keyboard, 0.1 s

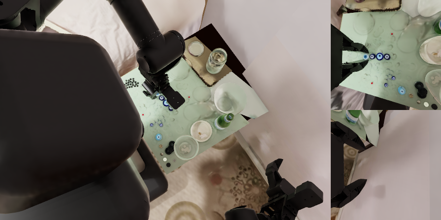R 406 826 -28, 55 59 59, 73 0 -68, 94. L -35 971 263, 0 100 0, -74 0 -67, 22. Camera 986, 0 98 19, 100 0 0

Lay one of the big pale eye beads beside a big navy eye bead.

L> d1 x6
